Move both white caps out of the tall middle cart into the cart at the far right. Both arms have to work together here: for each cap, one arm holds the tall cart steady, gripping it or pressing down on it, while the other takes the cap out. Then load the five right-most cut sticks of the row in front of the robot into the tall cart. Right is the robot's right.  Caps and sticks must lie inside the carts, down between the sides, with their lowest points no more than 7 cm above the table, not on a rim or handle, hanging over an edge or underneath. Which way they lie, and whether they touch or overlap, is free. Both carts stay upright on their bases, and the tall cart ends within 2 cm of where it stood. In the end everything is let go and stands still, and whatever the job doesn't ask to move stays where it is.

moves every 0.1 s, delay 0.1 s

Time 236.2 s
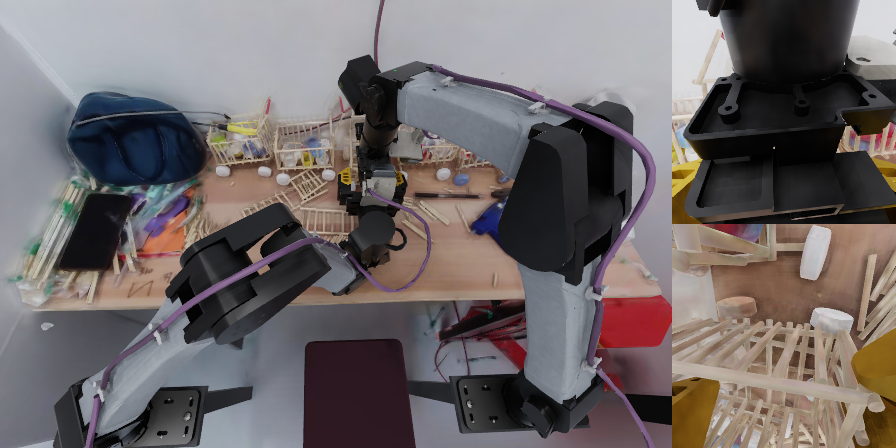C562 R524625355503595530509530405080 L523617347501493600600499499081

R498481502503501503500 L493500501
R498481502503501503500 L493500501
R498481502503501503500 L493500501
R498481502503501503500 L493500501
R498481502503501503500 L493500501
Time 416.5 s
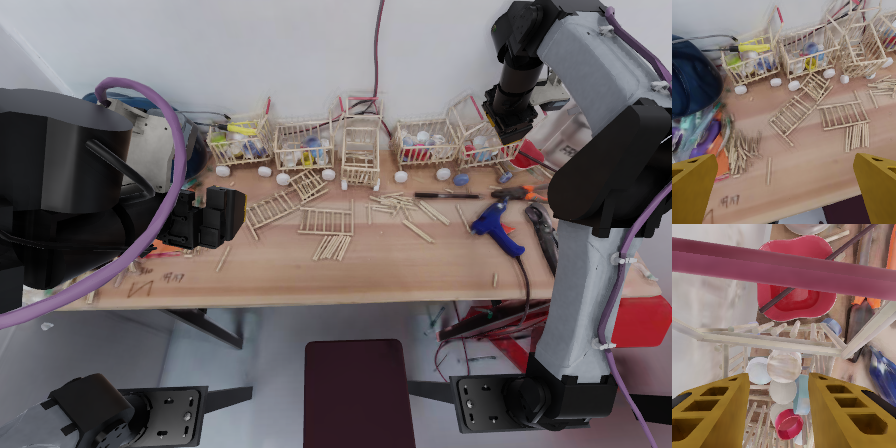C562 R595611367536592515522507403037 L459580305516568572597501478093

R499480508508500501500
R499463508512500501500
R499444505516500501500
R499425503521500501500
R499426503521500501500
R498429502519500501500
R497421493519500501500
R496414487520499501500
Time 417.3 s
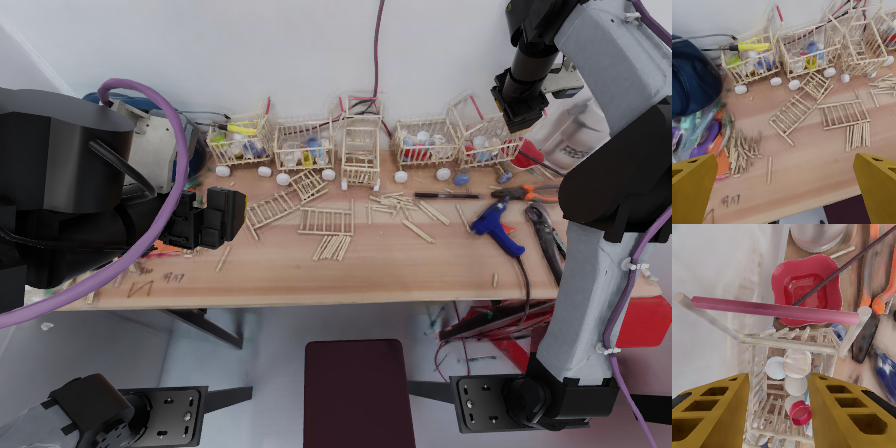C562 R596603369536590524521517404037 L459580305516568572597501478093

R496419488519499501505
R496428488516499501505
R495446489512499501500
R493460490508499501500
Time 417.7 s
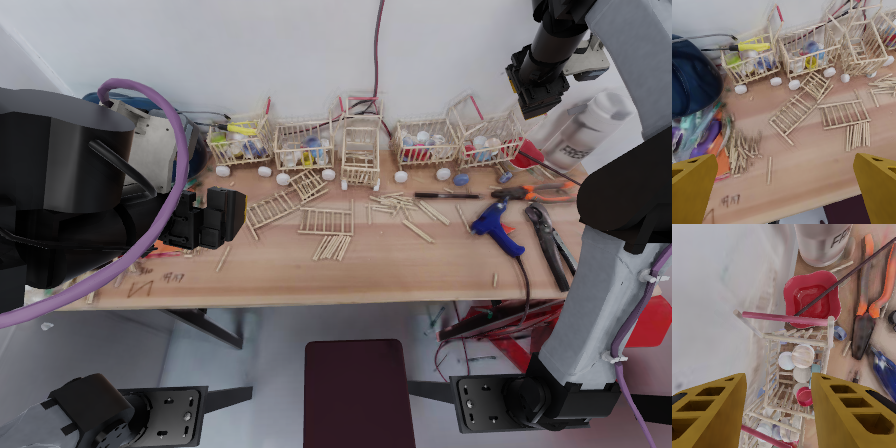C562 R596592368536588532521525406042 L459580305516568572597501478093

R490461486507498501518
R487460483507497501518
R480460479506496501529
R474457477507494501520
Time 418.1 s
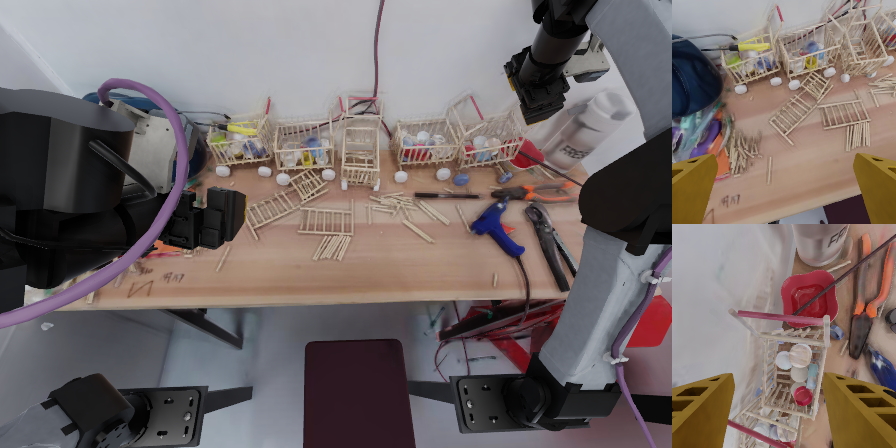C562 R596593367536588530521524405064 L459580305516568572597501478093

R460458480508491501518
R449462483509489501508
R456463488510491502505
R457467490510491502500
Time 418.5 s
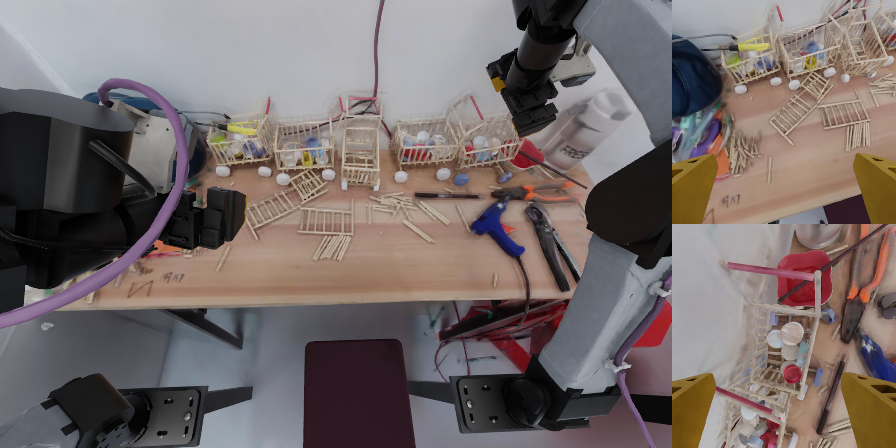C562 R585593363533589531530521407086 L459580305516568572597501478093

R458469491510492503500
R453471489510491503500
R461466490511492503500
R461465489511492503500
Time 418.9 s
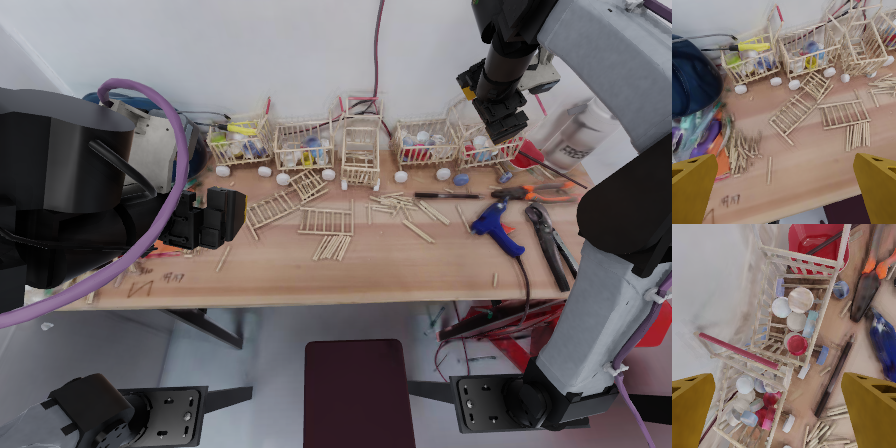C562 R575597362531590532537519409086 L459580305516568572597501478093

R461465488512492504500
R454468486511491504500
R462466487511493504500
R461466487511493504500
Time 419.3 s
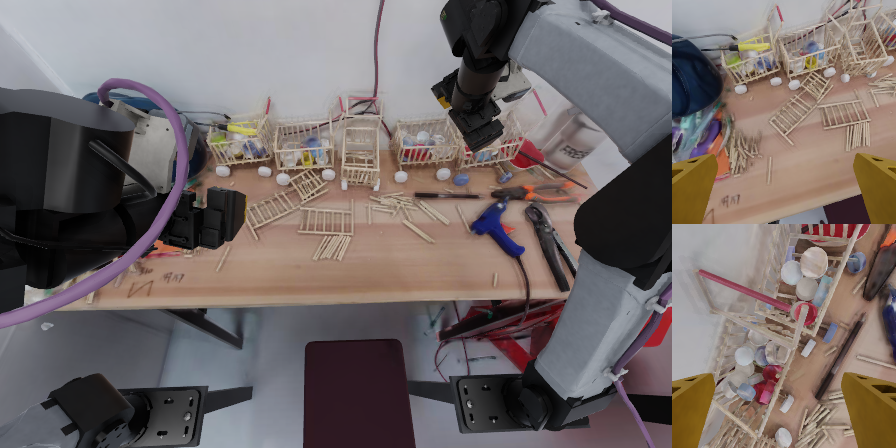C562 R563600359528590535545520413086 L459580305516568572597501478093

R462468484510493504500
R457470481510491504500
R464467484510492505500
R464467483510492505500
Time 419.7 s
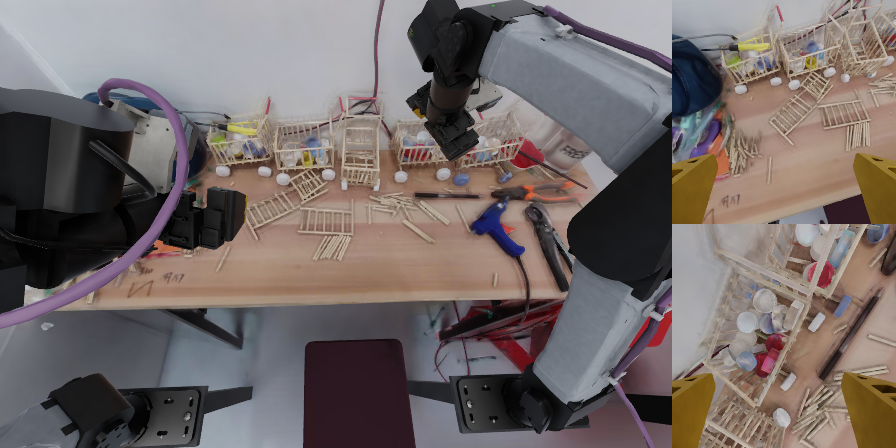C562 R554604356526590536551519416086 L459580305516568572597501478093

R464468482510493506500
R458471478509491506500
R464468481509493506500
R465469480509492506500
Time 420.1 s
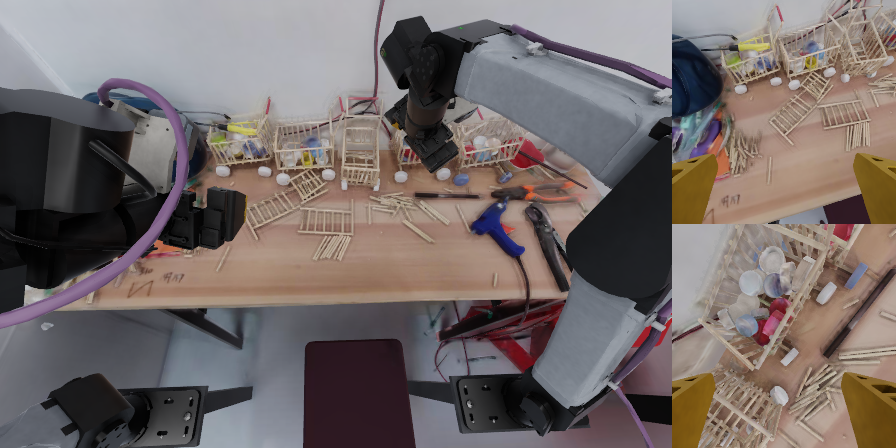C562 R543607351522590538559519421086 L459580305516568572597501478093

R466470478509492506500
R461473473509491506500
R467469479509493507500
R467469478509493507500
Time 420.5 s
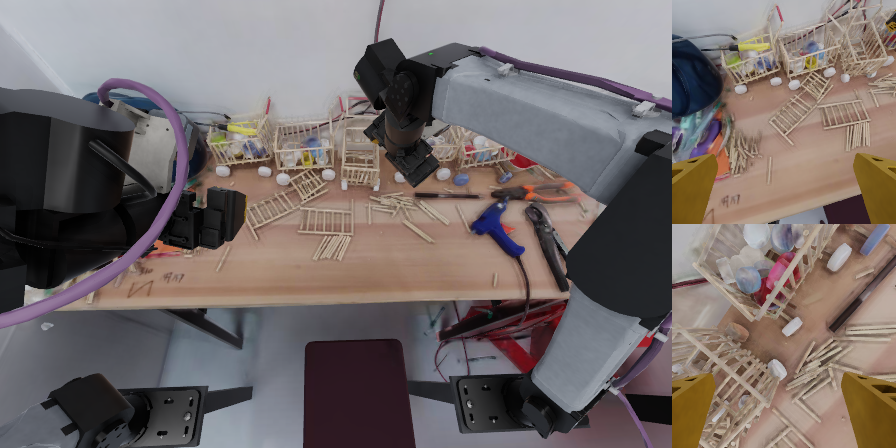C562 R535611346519590539564518426086 L459580305516568572597501478093

R468471477509492507500
R464474471508491507500
R469470476508492507500
R469470476508492508500
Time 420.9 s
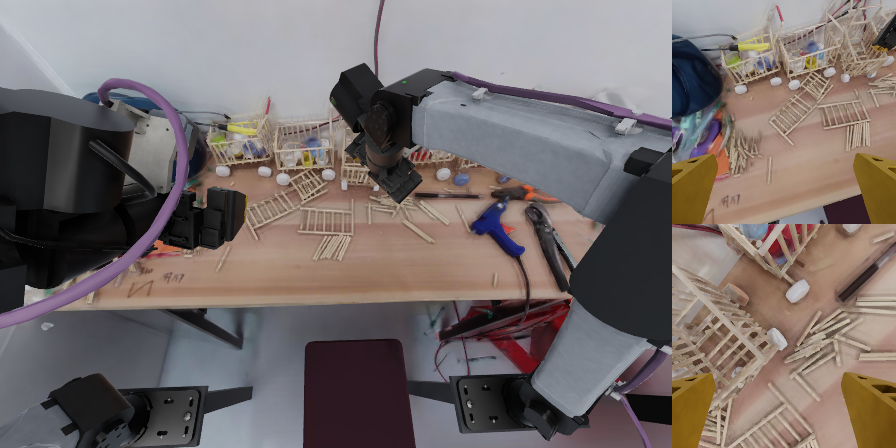C562 R527614339516590541570518431086 L459580305516568572597501478093

R471472474508492508500
R467475467507491508500
R471472474507492508500
R472474474507492508500
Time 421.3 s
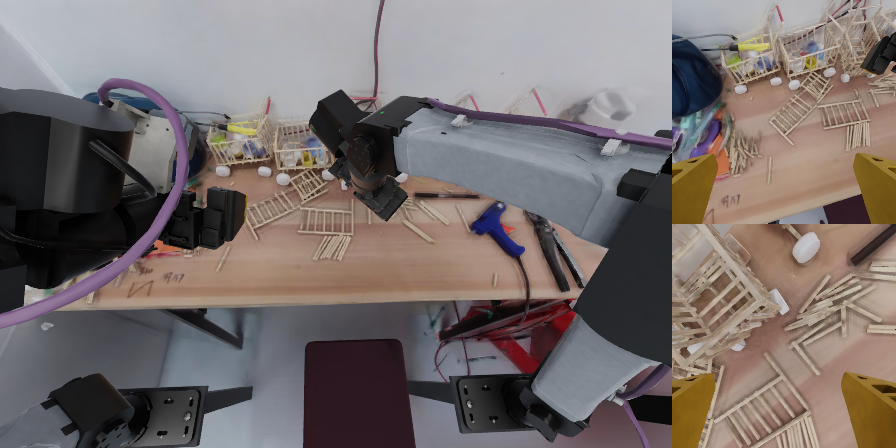C562 R518618330512590542577518439086 L459580305516568572597501478093

R474476473507492508500
R474477469506492507500
R475481467504492506500
R479483471503493505500
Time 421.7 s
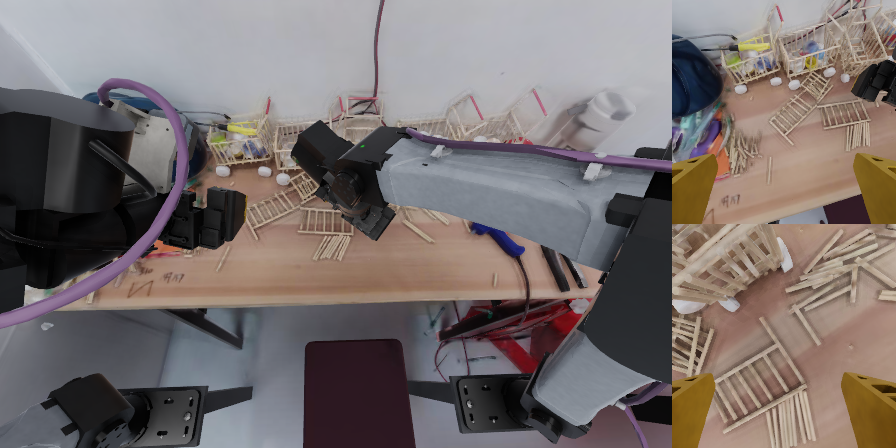C562 R513623322509590542582517445086 L459580305516568572597501478093

R486480479504495505500
R491482483503496504500
R493483485502497503500
R495485486501497501500
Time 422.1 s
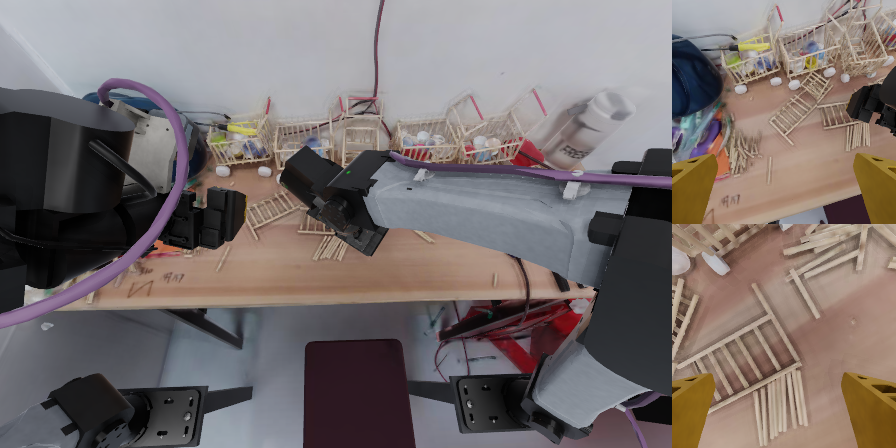C562 R512627317510591540584514448086 L459580305516568572597501478093

R494482488501498502500
R495485487501498501500
R497488487500498500500
R497490486
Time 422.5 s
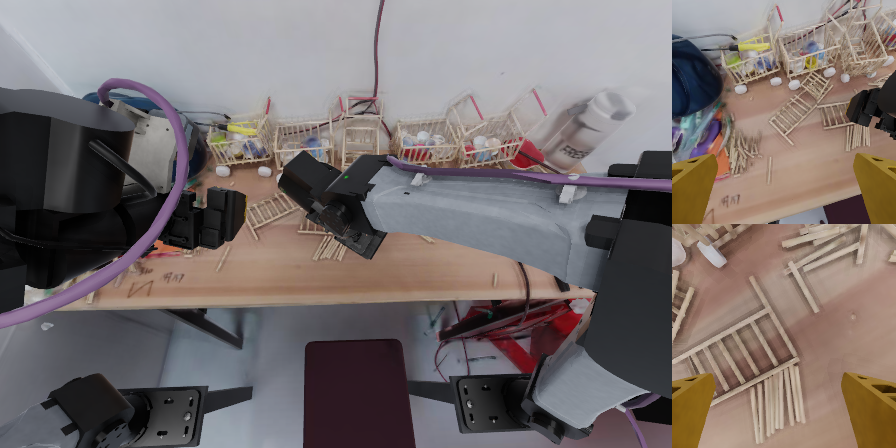C562 R511627316510591540585514448086 L459580305516568572597501478093

R498492486499498499500
R499494486499498499500
R498494486499498498500
R499494486499498498500
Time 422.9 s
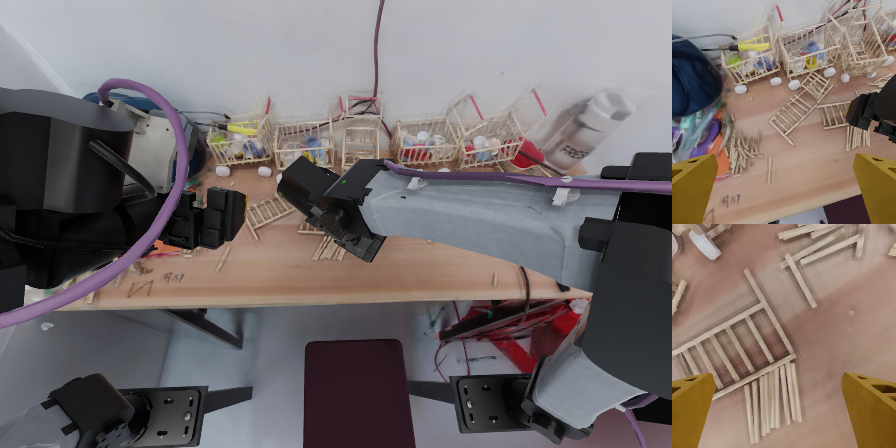C562 R511628315511591539585512449086 L459580305516568572597501478093

R498492487
R499489489
R499487490
R499487490
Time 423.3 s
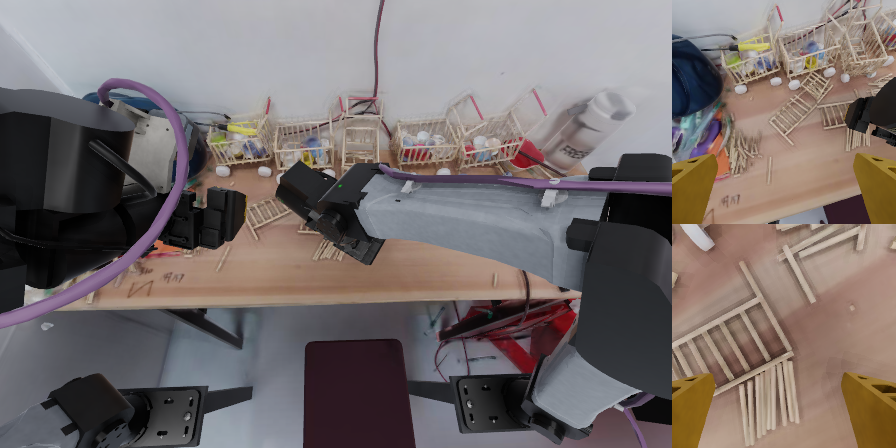C562 R511630314512591539586511449086 L459580305516568572597501478093

R499487490
R499488489
R499487489
R500488490
R501488492
R502488493
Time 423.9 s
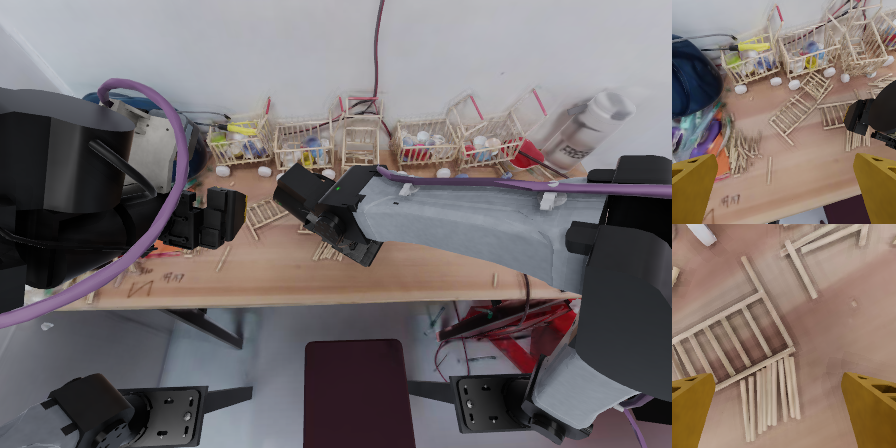C562 R510629314511591539586511450086 L459580305516568572597501478093

R502488493
R502488492
R502488492
R502488492
R502488493
R502488492
R502488494
R501488494
R501488495
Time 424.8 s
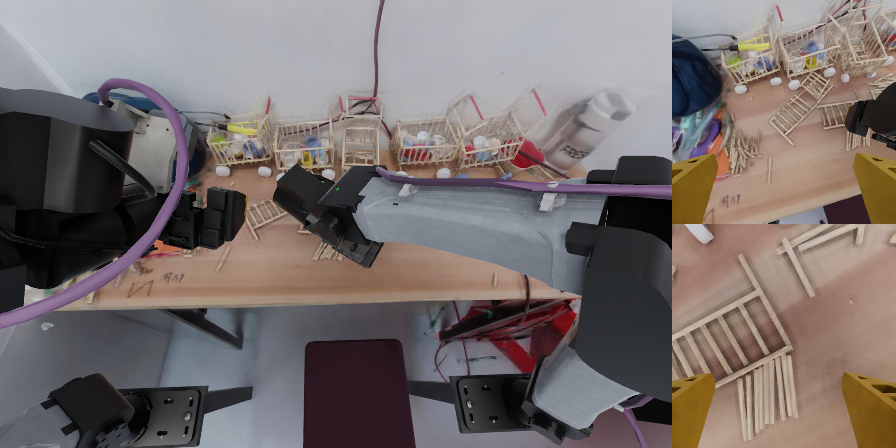C562 R511630313512591539586510450086 L459580305516568572597501478093

R501488495
R501487495
R501488495
R501488495
R500488495
R502491493499499500500
R502494491498499499500
R503496489498498498500
R504498488497498497500
R504499488497498497500
R504500489497498497500
R505502489497498496500
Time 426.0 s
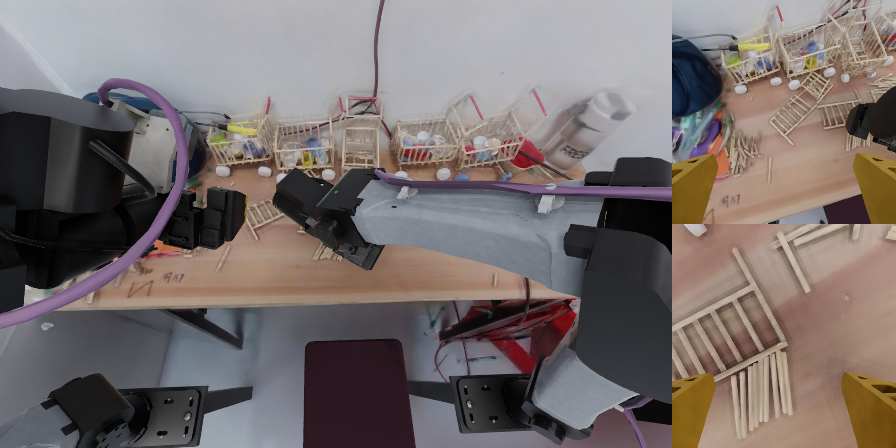C562 R511630312513592538586508450086 L459580305516568572597501478093

R504501489497498496500
R503500491497499497500
R503500492498499497500
R503499493498499498500
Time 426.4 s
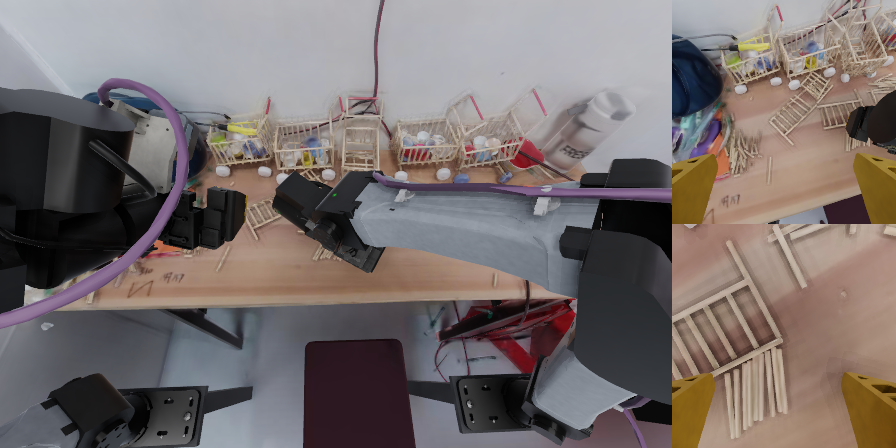C562 R512631311514592537587506451086 L459580305516568572597501478093

R503498493
R503498493
R502498493
R502497494
R502497494
R502497494
R502497494
R502497494
R502497494
R501497496
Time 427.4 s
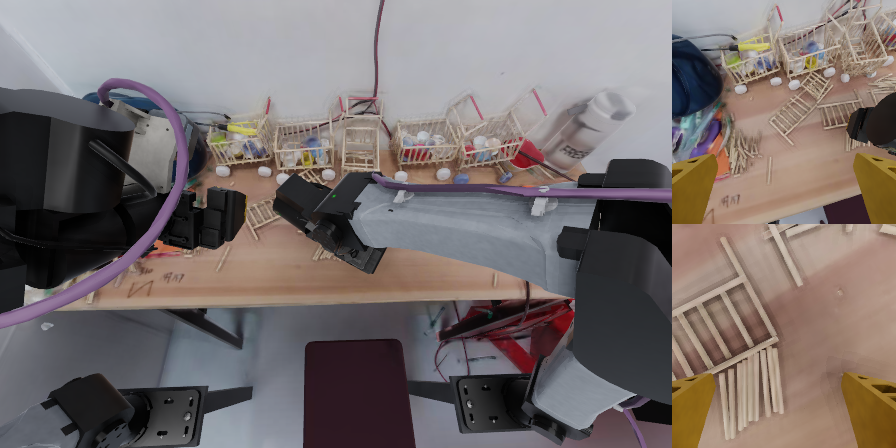C562 R512631310516592536587504451086 L459580305516568572597501478093

R500497497
R500497498
R500497499
R499497499
R499497499
R499497499
R499497499
R499497499
R499497499
R499497500
R499497500
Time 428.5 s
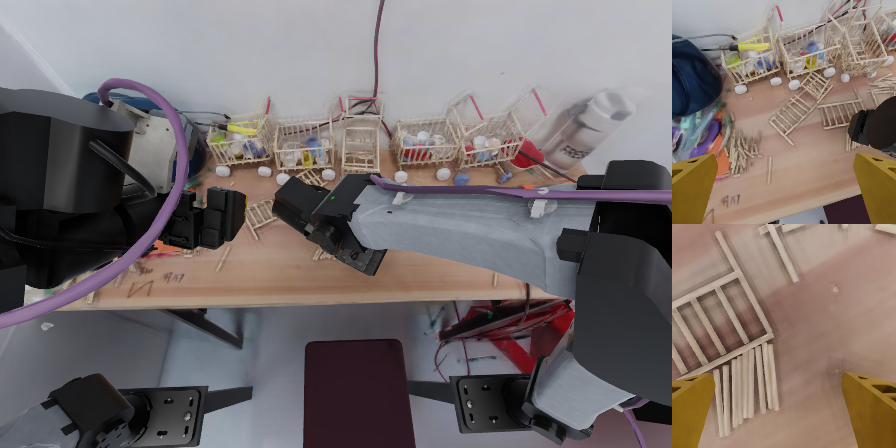C562 R513631309516592535587503452086 L459580305516568572597501478093

R499497500
R499499500500500500494
R500501500500500500494
R500505499499500499488
R501508499498500498488
R501508499498500498492
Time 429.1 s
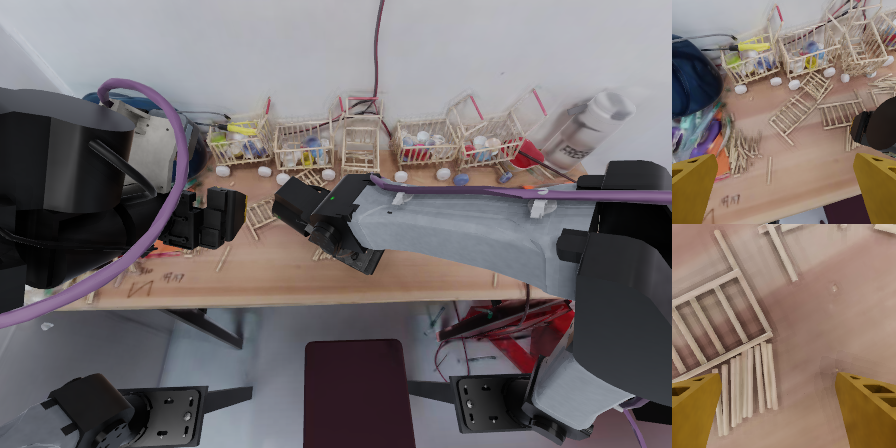C562 R513631309517592535588503452072 L459580305516568572597501478093

R502510499
R501511499498500498500
R502512499498500497500
R502514499497500497500
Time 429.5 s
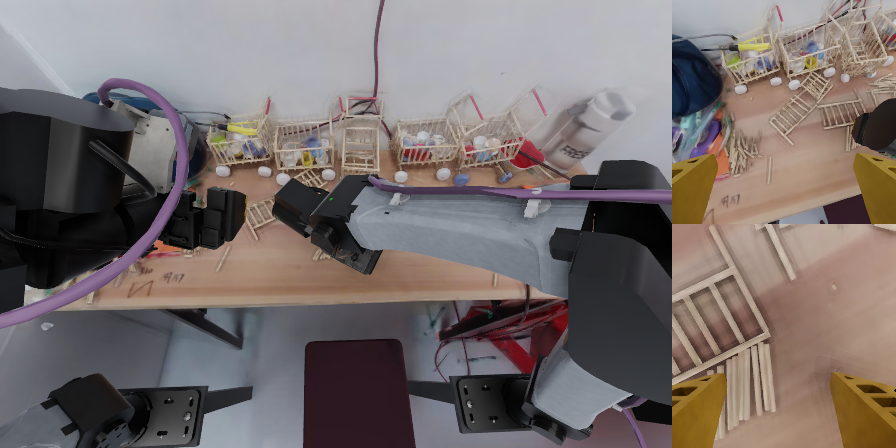C562 R513633309518592534588501452070 L459580305516568572597501478093

R502513499498500497500
R501511499
R501508500
R501507500
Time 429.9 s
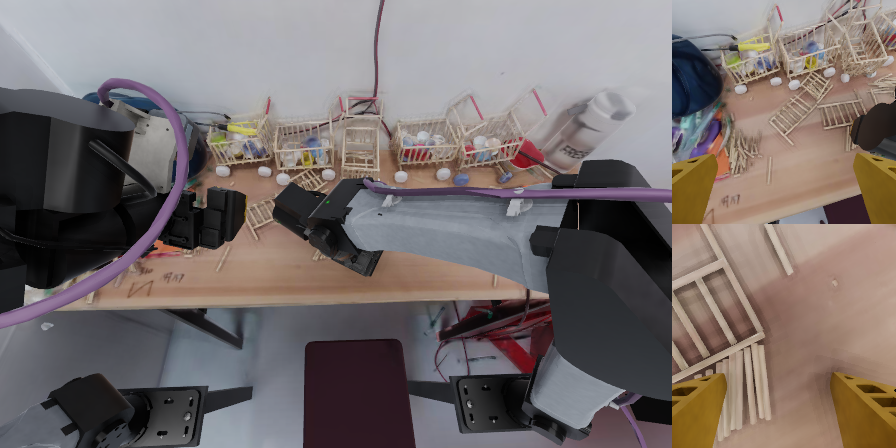C562 R514635308519592533588499452070 L459580305516568572597501478093

R501507500
R501507500
R501507500
R500506500
R500506500
R500505500
R500506500
R500506500
R500506500
R500505500
R500505500
R500505500
R500505500
R500505500
R500505500
R502505499498501499494
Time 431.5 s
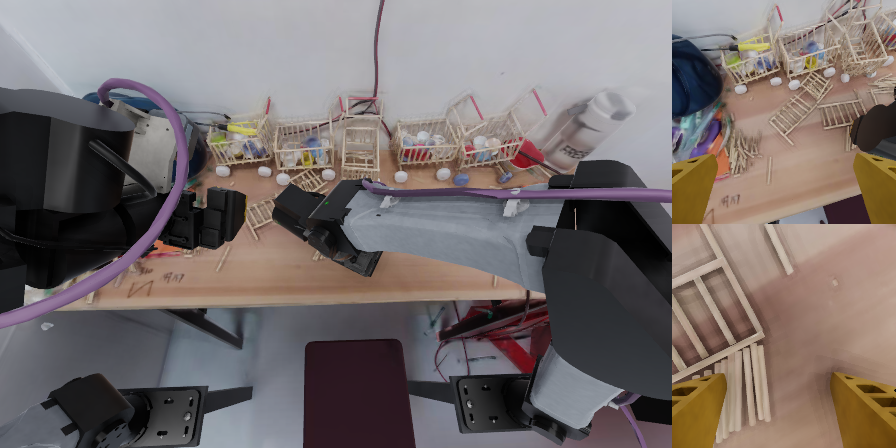C562 R514635308520592533588498452070 L459580305516568572597501478093

R503505498498501498494
R506505496497501497488
R508505495496500496489
R511504493495500495488
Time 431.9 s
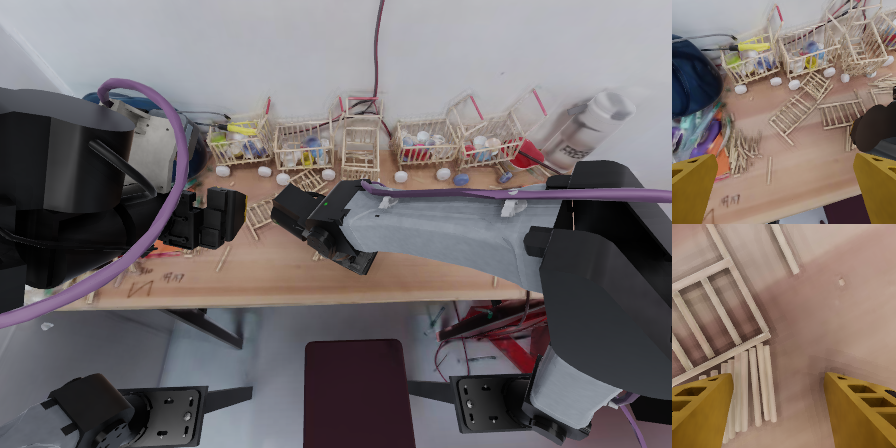C562 R512635309519592535587501451055 L459580305516568572597501478093

R514504491494500494491
R516504490493500493488
R515501490494500493490
R515501490494500494494
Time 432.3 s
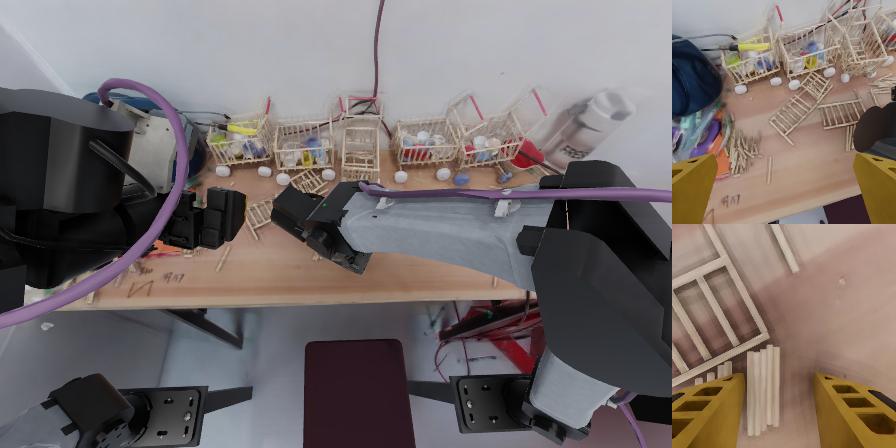C562 R513636309520592534587499451042 L459580305516568572597501478093

R514501490494500494500
R513495491495500496500
R511489492496500497500
R510481493497500499500
R508474494499500501500
R505468496500500504500
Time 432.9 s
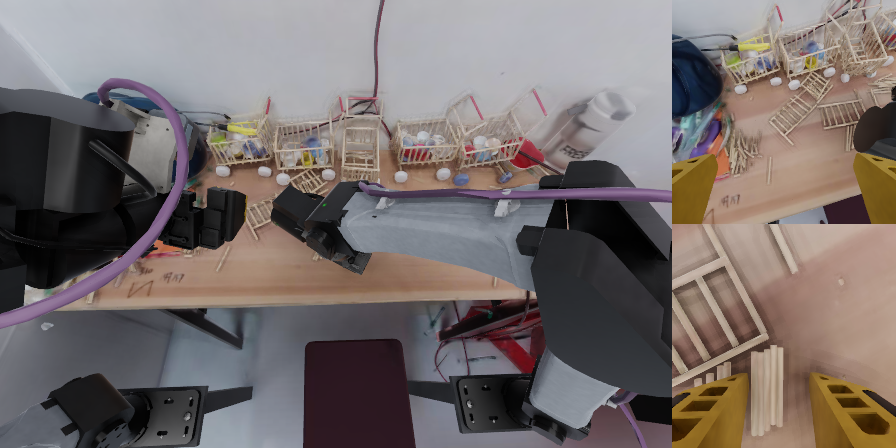C562 R513636308521592534587498451039 L459580305516568572597501478093

R500462499503500508500
R495463502504500510540
R493466504504500510540
R494476503503500507529
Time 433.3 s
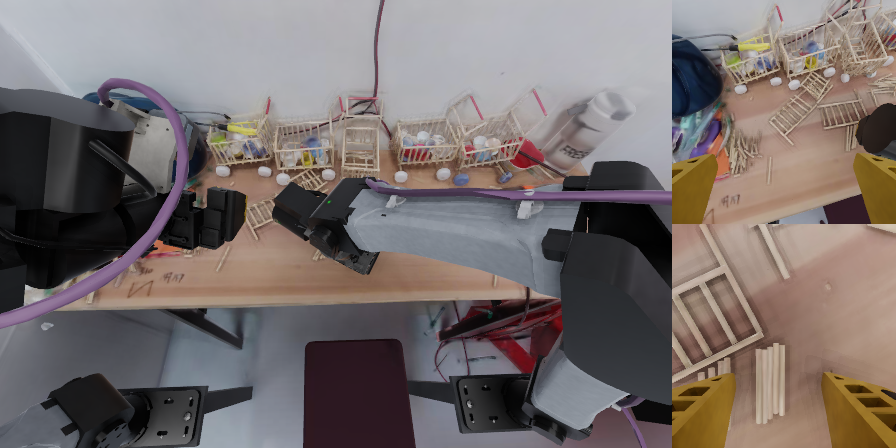C562 R514632308519592535587500451077 L459580305516568572597501478093

R495483502502500506508
R495483502501500506500
R496486502501500505500
R496489502500500504500
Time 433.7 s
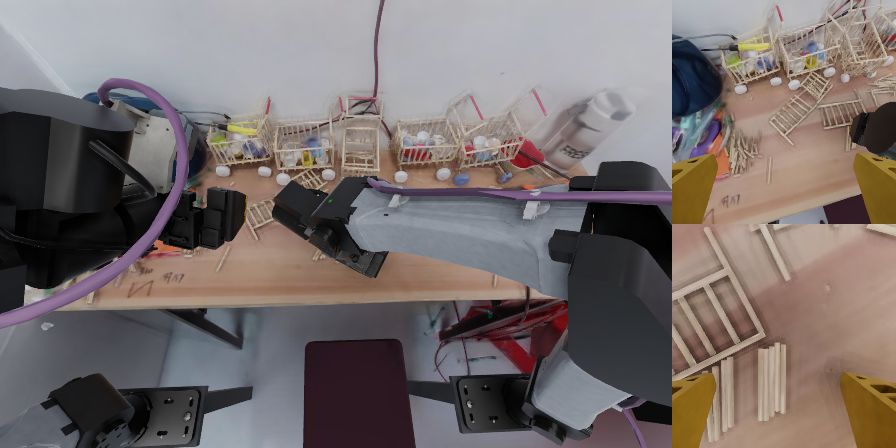C562 R514632308519592535587500451085 L459580305516568572597501478093

R497490502500500504500
R497492501500500503500
R497493501
R497493501
R497493501
R497493501500500503500
R497493501500500503500
R497493501
R497493501
R497493501
R497493502
R498493502
R498493502
R498493502
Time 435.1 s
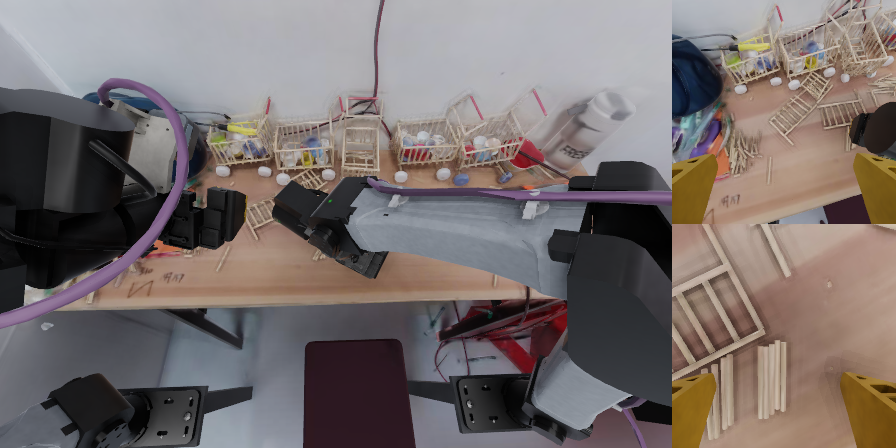C562 R514633308519592534587500451085 L459580305516568572597501478093

R498493502
R498493503
R498493502
R498493502
R498494502501500502494
R499496502500500501494
R499499501500500500488
R499502501500500499488
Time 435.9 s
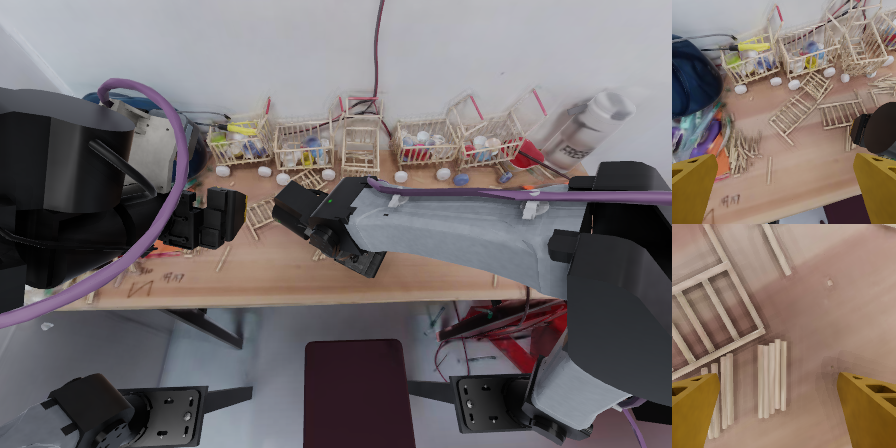C562 R513633308518592534587500451078 L459580305516568572597501478093

R500504500499500499488
R501507500499500498488
R502509500498500497488
R502512500498500497488
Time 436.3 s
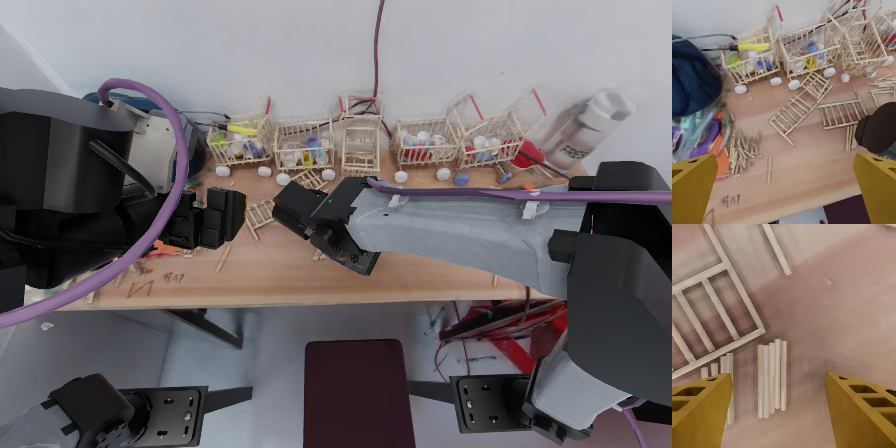C562 R513633308518592533587500451059 L459580305516568572597501478093

R503513499498500496490
R502514499498500496494
R502512499498500497500
R502511500498500497500
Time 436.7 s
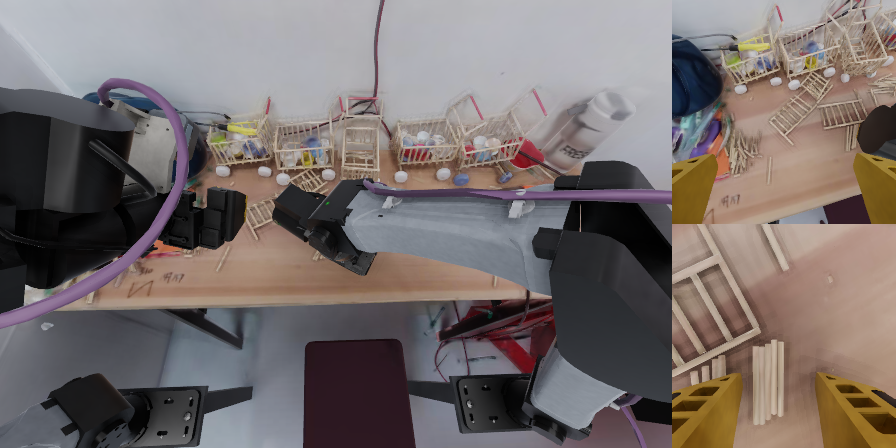C562 R514635307521592532587497451047 L459580305516568572597501478093

R502509500498500497500
R501508500
R501507500
R501506500
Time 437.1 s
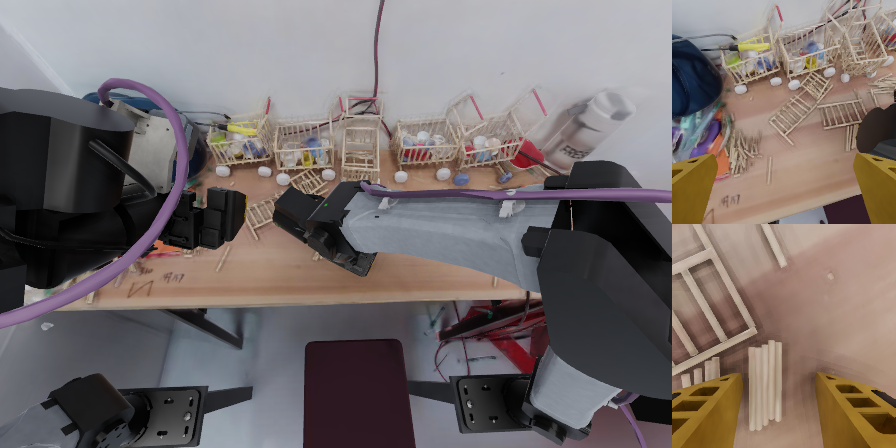C562 R514636307521593532587497451047 L459580305516568572597501478093

R501506500
R501506500
R501506500
R501506500
R500506500
R501506500
R502506499
R502506498
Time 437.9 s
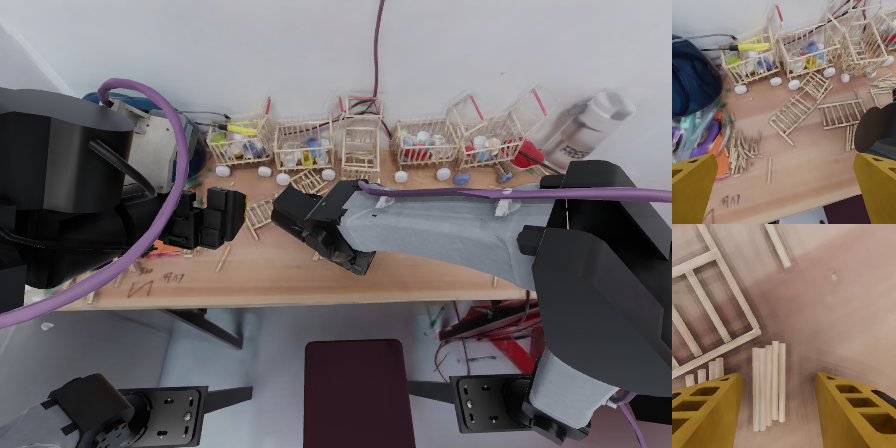C562 R514636307521592532587496451047 L459580305516568572597501478093

R502505498
R502506498
R503506499
R503506499
R502506498
R502506498499499499495
R502506499499500499495
R503506498499500498493
R503505498499500498493
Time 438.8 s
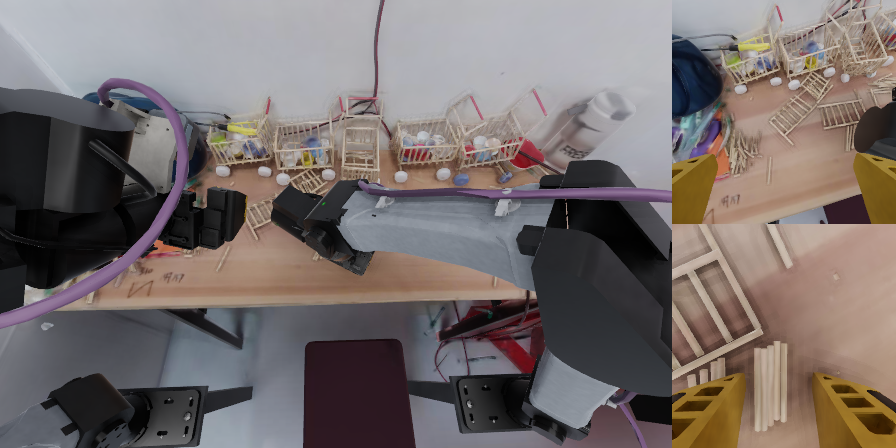C562 R513636308521592532587497451041 L459580305516568572597501478093

R504505498499500498493
R504505498499500498493
R504505497498500498493
R504505497498500498493
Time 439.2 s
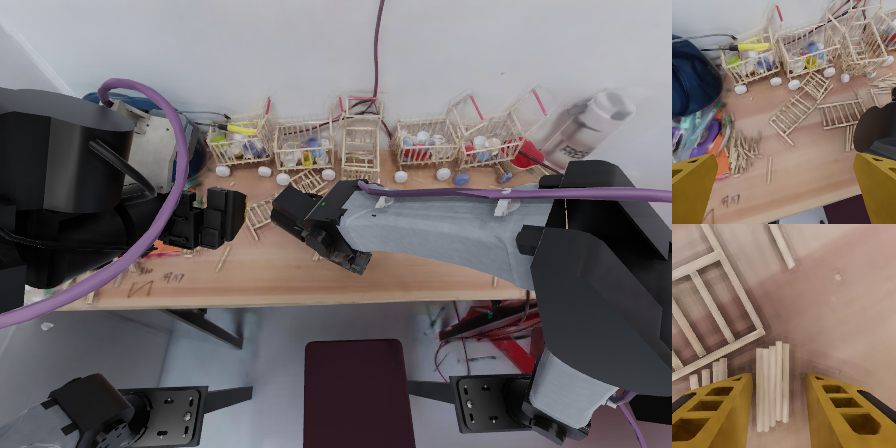C562 R513636308521592532587497451031 L459580305516568572597501478093

R505505497498500498493
R505505497498500498493
R505505497498499498493
R505505497498500497493
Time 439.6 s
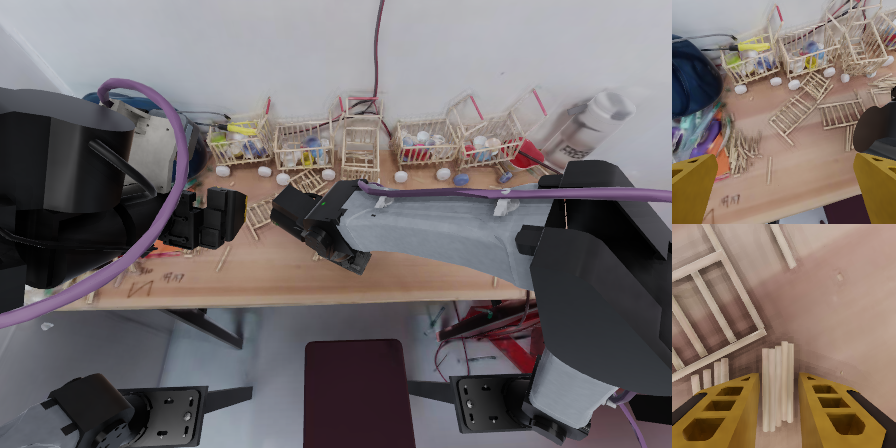C562 R513636308520592532587498451021 L459580305516568572597501478093

R505505496498500497493
R505505496498500497493
R506505496498500497495
R506505497498500497506
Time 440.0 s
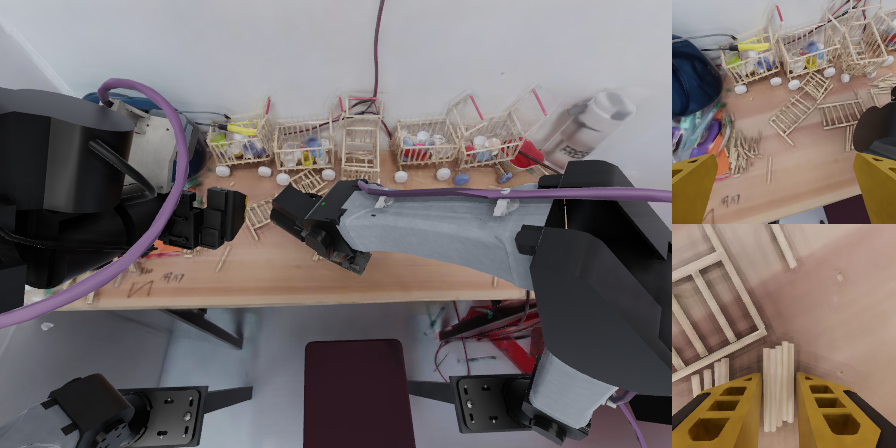C562 R513636308520592532587498452020 L459580305516568572597501478093

R506505497498500497500
R505505496498500497500
R505505496498500497500
R505505497498500497500
R506505497498500497500
R506505497498500497500
R505505496498500497500
R505505496498500497500
R506505496498500497500
R506505497498500497500
R506505497498500497500
R505505497498500497500
R505505496498500497500
R503494498500500500500
R501484500502500503500
R499473501504499506500
R497463502506499509500
R495449503508499512500
R495441503510499514500
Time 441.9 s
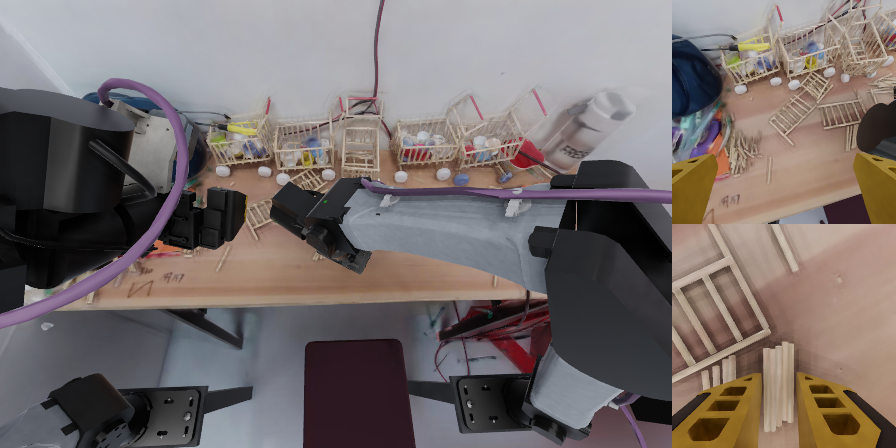C562 R512633308517592534587501452020 L459580305516568572597501478093

R496450504508500512500
R497461504507500509500
R493462508507500509500
R489453514509501512500
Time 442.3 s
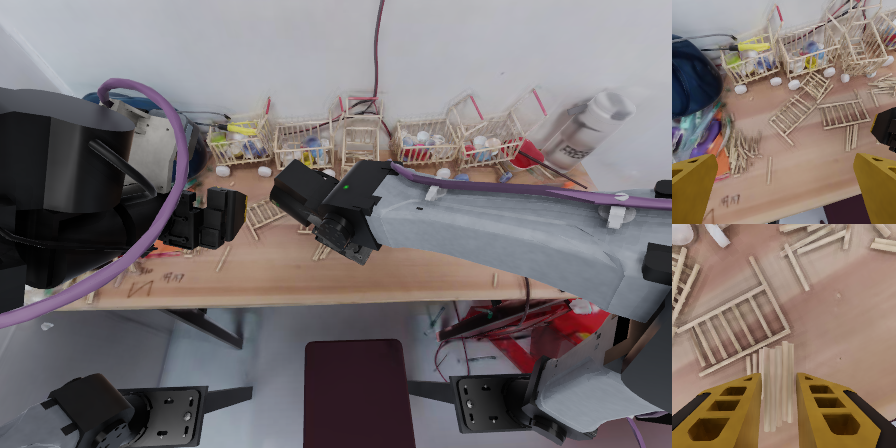C562 R510622310508591540587513452020 L459580305516568572597501478093

R484434521512502517500
R482420525515502520500
R487418527514500518500
R492424526513498515500
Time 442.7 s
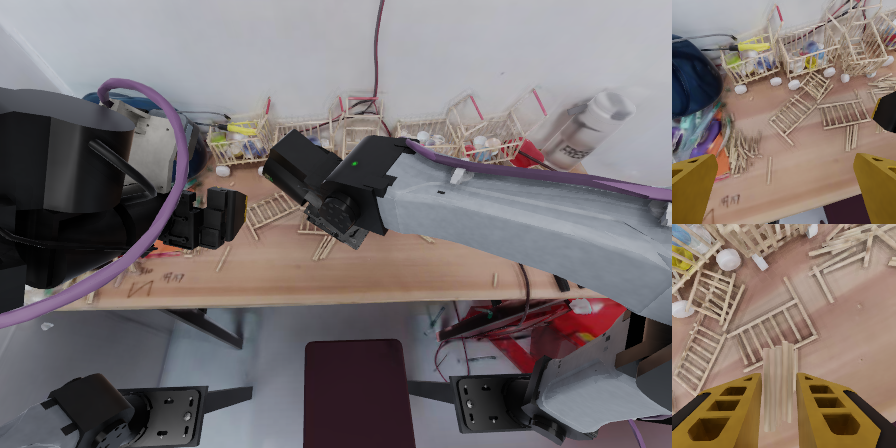C562 R504607316497587549583529453020 L459580305516568572597501478093

R499439528510492507500
R504450529508488501500
R508458531506483495500
R509467532505479491500
